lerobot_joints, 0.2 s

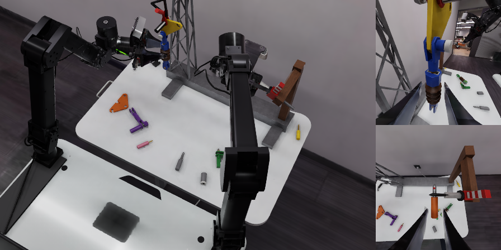R joints 30 89 92 -60 20 27, 364 -167 322, 60 -4 -80, -5 -100 1, 27. L joints -2 106 51 56 68 0, 418 132 255, 35 -94 -1, -94 -35 4, 44. Camera -399 -397 1233, 51 27 -82, 48 -88 0
{"right_j1.pos": 30.3, "right_j2.pos": 88.8, "right_j3.pos": 91.9, "right_j4.pos": -60.4, "right_j5.pos": 19.9, "right_j6.pos": 26.6, "right_grip.pos": 30, "left_j1.pos": -1.7, "left_j2.pos": 106.4, "left_j3.pos": 50.6, "left_j4.pos": 55.9, "left_j5.pos": 67.6, "left_j6.pos": 0.0, "left_grip.pos": 50}

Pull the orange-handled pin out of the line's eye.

{"right_j1.pos": 29.6, "right_j2.pos": 89.4, "right_j3.pos": 91.0, "right_j4.pos": -58.4, "right_j5.pos": 18.9, "right_j6.pos": 25.7, "right_grip.pos": 32, "left_j1.pos": -1.7, "left_j2.pos": 106.4, "left_j3.pos": 50.6, "left_j4.pos": 55.9, "left_j5.pos": 67.6, "left_j6.pos": 0.0, "left_grip.pos": 52}
